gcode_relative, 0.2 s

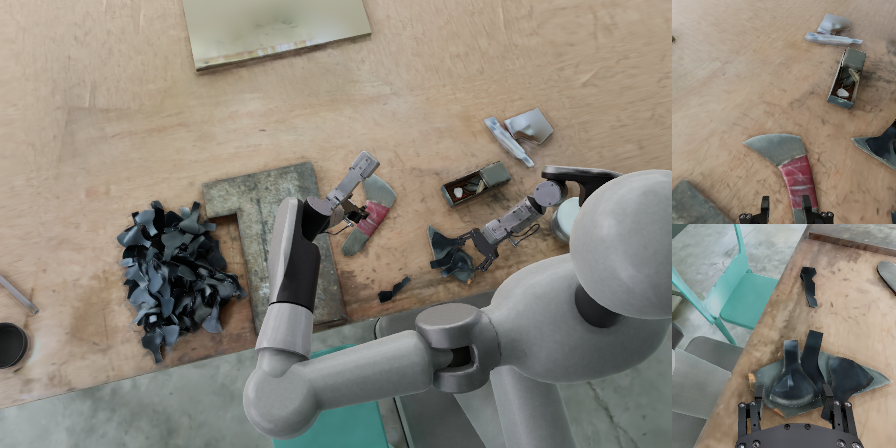R 209 37 34, -25 71 -66, 95 32 -1, 65. L 381 284 140, 32 -49 -81, -84 -54 0, 38. Camera -23 440 1379, 28 -8 -96, -26 -97 0

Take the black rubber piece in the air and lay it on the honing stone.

T1 G91 G1 X2.1 Y-8.0 Z15.0 A0.0 B0.0 C0.0 S64.6
T2 G91 G1 X0.0 Y0.0 Z0.0 A0.0 B0.0 C0.0 S38.4
